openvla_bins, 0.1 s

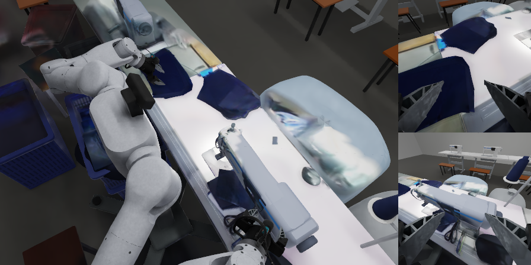R 206 263 815, 50 -24 83, 79 53 -32, 82. L -190 -280 1403, 60 34 72, 11 86 -50, 83. Camera 1180, 0 -52 -85

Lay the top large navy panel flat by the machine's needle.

128 128 128 128 128 128 253 126 129 128 128 128 129 255
